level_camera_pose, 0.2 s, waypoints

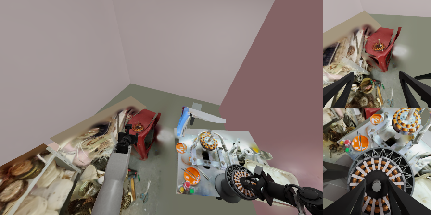R 430 646 131, -40 80 44, 73 0 68, 41. L -237 723 451, -9 60 79, 99 16 0, 89. Base. Camera 868, 0 70 72, 100 0 0
R608662283460580544573500568041 L441681363491560579599516500089 B500500500

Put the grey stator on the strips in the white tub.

R608662283460580544573499568000 B500499500
